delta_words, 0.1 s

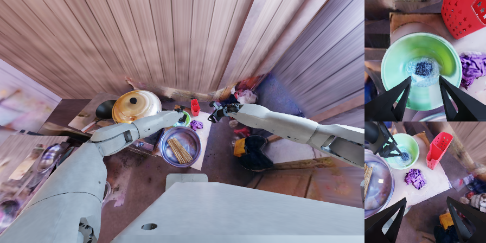R 237 696 425, -38 86 33, 68 1 74, 88. L -11 819 469, 11 93 36, 95 1 -30, 60. Base. Head 0 62. Camera 905, 0 88 47, 100 0 0

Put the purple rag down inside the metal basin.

R right 0 open 2 L up 28 near 10 tipaway 0 open 1 E500500
